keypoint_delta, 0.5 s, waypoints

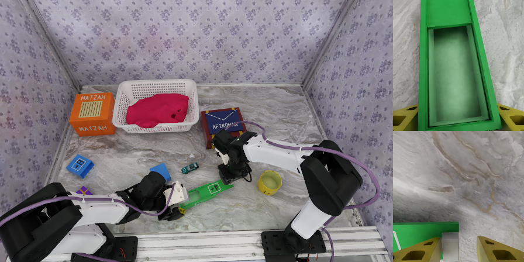R 146 805 347, 0 100 1, 91 0 41, 28. L -42 830 261, 68 71 19, 28 -1 -96, 51. Camera 848, 2 82 57, 100 -2 0

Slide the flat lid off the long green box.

R504500501522500507479500488 L499500502495502511501502489
